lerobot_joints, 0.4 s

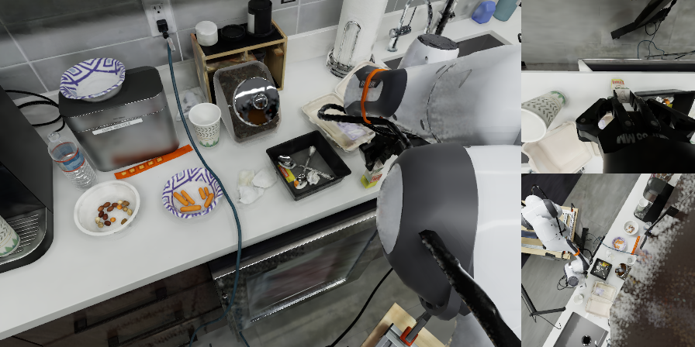R joints -35 12 -20 -119 9 130 -40, 339 -465 84, 1 3 -100, 37 93 3, 30. Camera 166 107 758, 42 -41 -81, -69 -72 0
{"j1.pos": -35.2, "j2.pos": 12.4, "j3.pos": -20.0, "j4.pos": -118.8, "j5.pos": 8.7, "j6.pos": 130.4, "j7.pos": -39.5, "grip.pos": 34}

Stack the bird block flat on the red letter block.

{"j1.pos": -34.4, "j2.pos": 11.8, "j3.pos": -20.6, "j4.pos": -120.9, "j5.pos": 6.8, "j6.pos": 132.9, "j7.pos": -36.9, "grip.pos": 0}
